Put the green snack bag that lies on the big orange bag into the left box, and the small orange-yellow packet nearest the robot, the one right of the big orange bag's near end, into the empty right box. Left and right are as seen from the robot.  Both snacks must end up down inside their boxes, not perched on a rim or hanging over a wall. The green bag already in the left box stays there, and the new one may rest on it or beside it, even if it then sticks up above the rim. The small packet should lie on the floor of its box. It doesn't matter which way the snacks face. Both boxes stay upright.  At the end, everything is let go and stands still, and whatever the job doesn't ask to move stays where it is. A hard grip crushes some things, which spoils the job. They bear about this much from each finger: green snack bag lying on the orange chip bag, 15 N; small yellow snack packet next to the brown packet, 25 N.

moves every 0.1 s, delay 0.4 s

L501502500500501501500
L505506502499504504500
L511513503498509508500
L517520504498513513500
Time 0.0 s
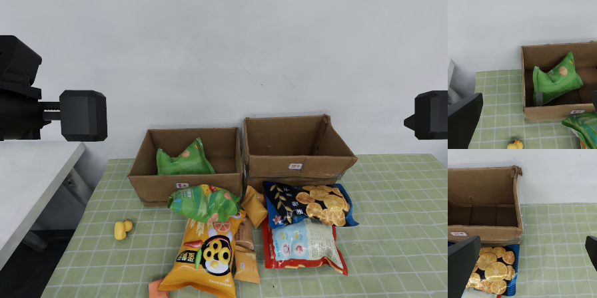C544 R587554319501567574600499499085 L439550318502562578600501497087

L522527504497517516500
L526531504497520519500
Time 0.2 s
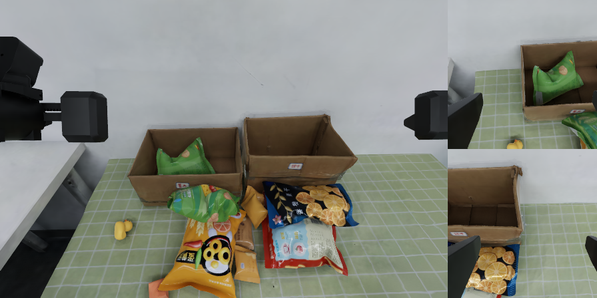C544 R587554319501567574600499499085 L440551318502563578600502495087

L529535501498523521500
L531538498498526523500
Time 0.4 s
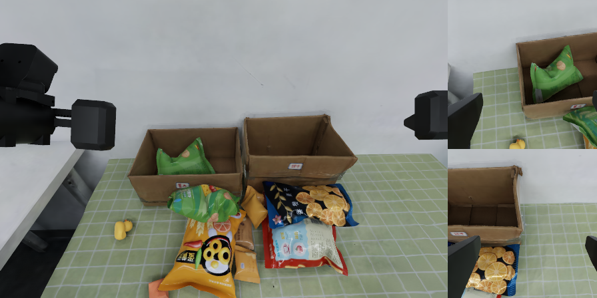C544 R587554319501567574600499499085 L443555319505564576599510486087

L532540496498527524500
L532539493499528524500
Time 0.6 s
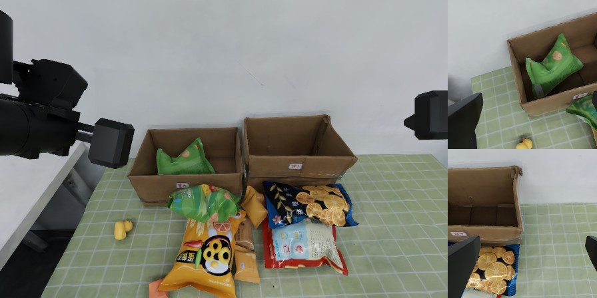C544 R587554319501567574600499499085 L448561319507567574594521472087

L531540489499528524500
L529538487500527523500
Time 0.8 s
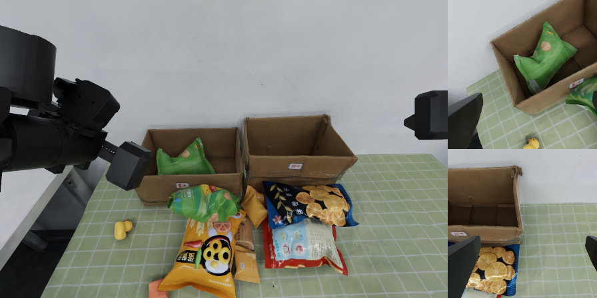C544 R587554319501567574600499499085 L454569319510569572582534455087

L527536486500526521500
L522532485501524519500
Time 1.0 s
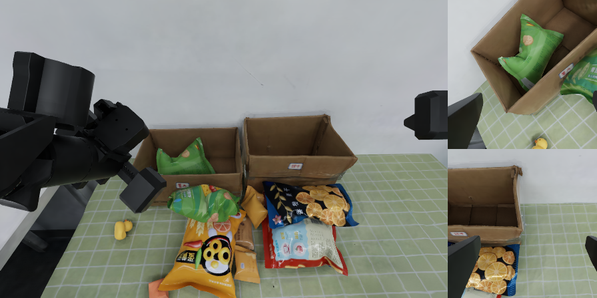C544 R587554319501567574600499499085 L461577317513572568565546439087

L518527485501521517500
L514522487501518514500
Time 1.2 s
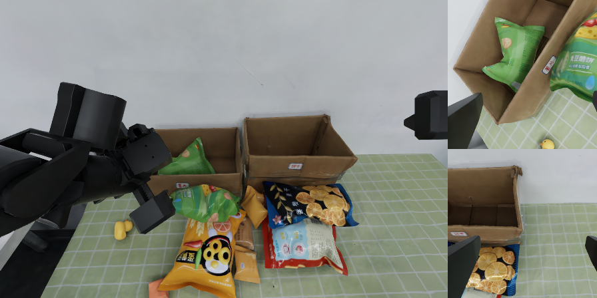C544 R587554319501567574600499499085 L467585314515574565543554428087

L511516490501513510500
L506510494500508506500
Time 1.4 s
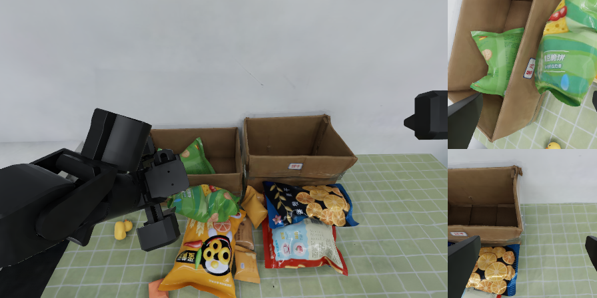C544 R587554319501567574600499499085 L471591311516576562523559422087

L502504498500503502500
hold
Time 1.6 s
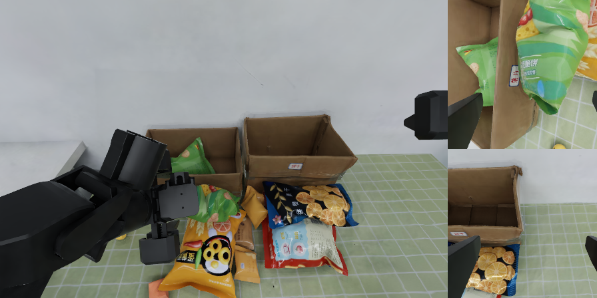C544 R587554319501567574600499499085 L474596308517578561506561421087

hold
hold
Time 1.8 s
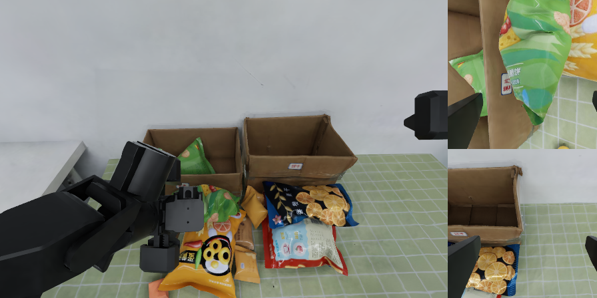C544 R587554319501567574600499499085 L475598306517578560498561421087

hold
L501504504
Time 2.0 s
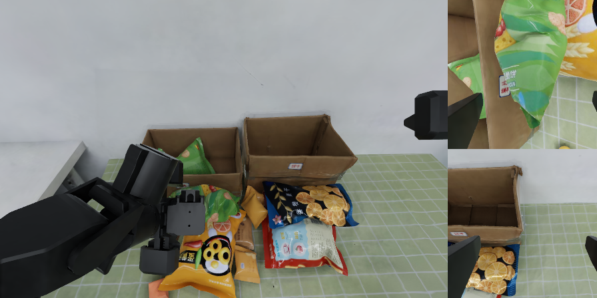C544 R587554319501567574600499499085 L475598306517578560497561421087

L502508508500499500500
L502512509500498500500
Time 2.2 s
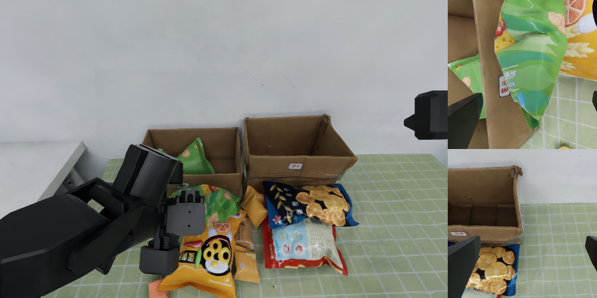C544 R587554319501567574600499499085 L475598306517578560497561421087

L502511510
L502511510501498500500
L502512509
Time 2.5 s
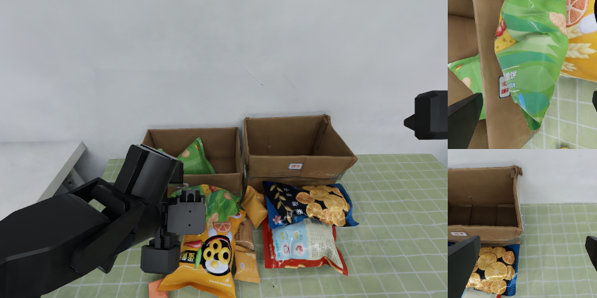C544 R587554319501567574600499499085 L476600308517578560498561421087

L502513509500498501500
L501513509
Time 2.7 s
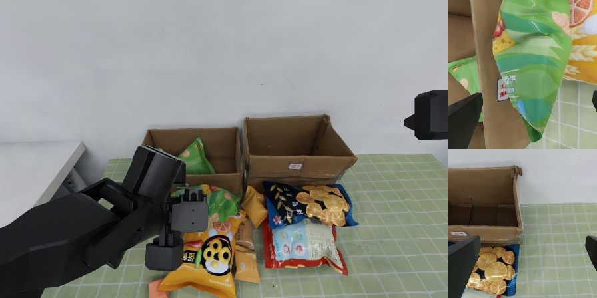C544 R587554319501567574600499499085 L476602310516578560499561421087

L501507506
L501506506
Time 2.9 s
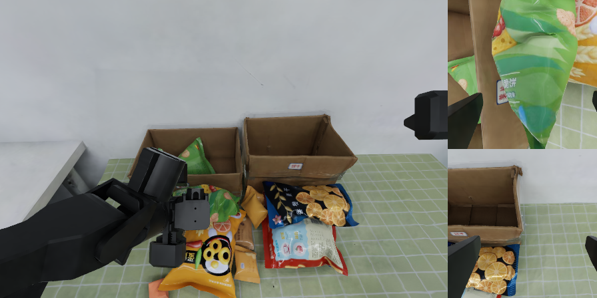C544 R587554319501567574600499499085 L477604311516578561500562421087

L502508508500499500500
L502511509
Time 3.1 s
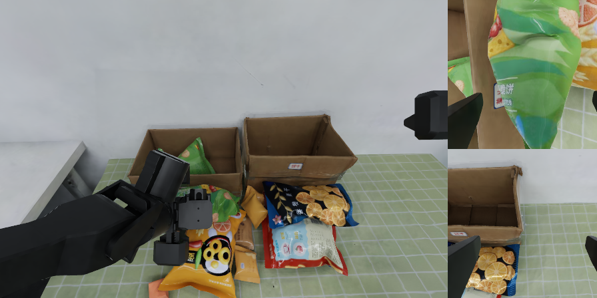C544 R587554319501567574600499499085 L477607313514578561501561421087

L501508508
L501506506
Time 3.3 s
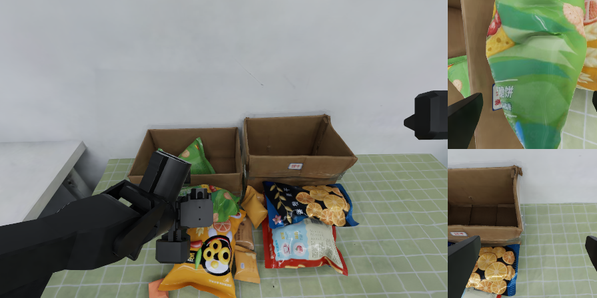C544 R587554319501567574600499499085 L477608314514578561501561421087

L502503503501500500495
L501501501500499500495
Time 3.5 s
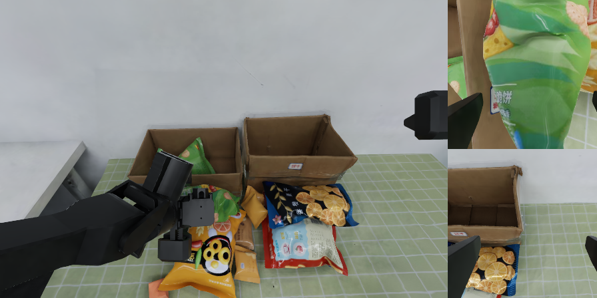C544 R587554319501567574600499499085 L477611316514578561501561421087

L500500500500500500495
L499500501500500500495
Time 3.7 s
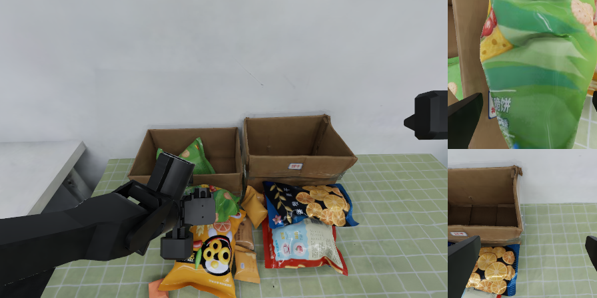C544 R587554319501567574600499499085 L477612317513578561502561421087

L500501500500500500495
L501500500500500500496
